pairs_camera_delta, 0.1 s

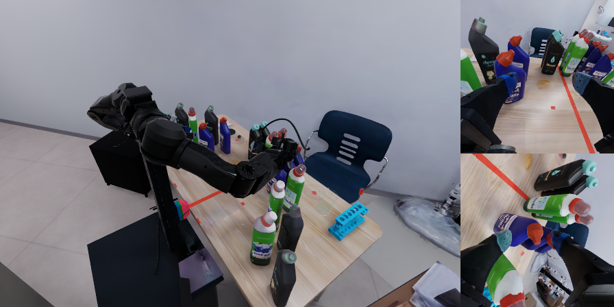R 167 15 896, -3 13 99, 29 -95 13, 57. L -174 -101 1049, 88 -20 44, 48 37 -79, 81. Camera 784, 0 -80 -60

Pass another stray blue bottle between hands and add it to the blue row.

R: position x=-26 y=+4 z=+6 rotation rx=+3.5 ry=-4.4 rz=+8.0 grip=+7 | L: position x=-26 y=+0 z=+8 rotation rx=-3.6 ry=-6.2 rz=-6.6 grip=-4
